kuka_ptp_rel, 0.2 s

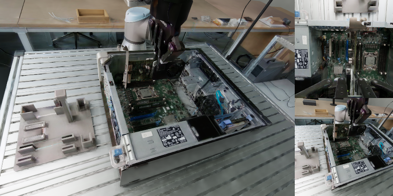R joints 58 -97 101 -94 -86 -121, 452 -98 282, 0 7 -100, -100 2 0, 16. Camera 724 -274 501, -57 35 -74, 35 92 17

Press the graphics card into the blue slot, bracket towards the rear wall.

PTP_REL {A1 0.00, A2 0.13, A3 0.11, A4 -0.20, A5 0.02, A6 -0.01}
GRIP(0.2)
